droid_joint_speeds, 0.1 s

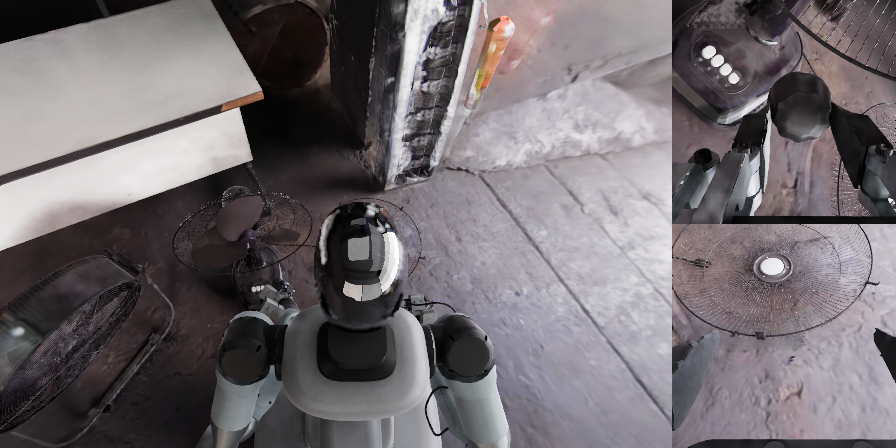R joints -112 72 27 123 12 -14 3, 286 -205 267, 79 13 -60, 15 -99 -3, 92. L joints 95 -74 -11 -122 -57 -12 -51, 323 233 266, 69 26 -67, 68 -55 49, 35. Camera -190 41 1591, 50 -1 -87, -1 -100 0

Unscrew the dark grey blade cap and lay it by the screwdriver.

[0.00, 0.00, 0.00, 0.00, 0.00, 0.00, 0.00, 0.00, -0.20, -0.01, 0.00, 0.11, -0.25, 0.15, -0.20, 1.00]
